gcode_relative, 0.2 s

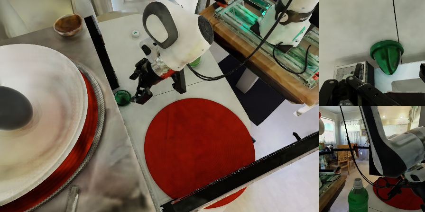R 600 -184 61, 48 -38 -79, 62 79 0, 83. Camera 768 160 696, -28 -33 -90, -75 66 0

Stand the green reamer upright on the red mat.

G91 G1 X10.6 Y-8.7 Z-18.7 A0.0 B-0.2 C0.0 S82.5
